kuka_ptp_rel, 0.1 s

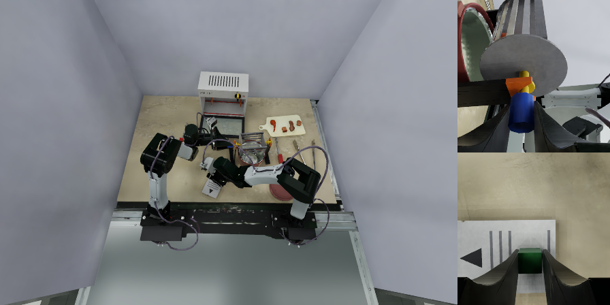R joints 63 104 51 6 -2 -4, 192 75 37, 29 64 -71, 92 -40 1, 22. L joints -21 117 49 69 63 -81, 322 2 159, 11 -99 0, -15 -2 99, 23. Camera -156 20 979, 47 -1 -88, 1 -100 2

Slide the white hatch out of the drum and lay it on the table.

R: PTP_REL {A1 -0.01, A2 0.35, A3 -0.21, A4 0.59, A5 -0.02, A6 -0.01}
R: GRIP(0.0)
L: GRIP(0.0)
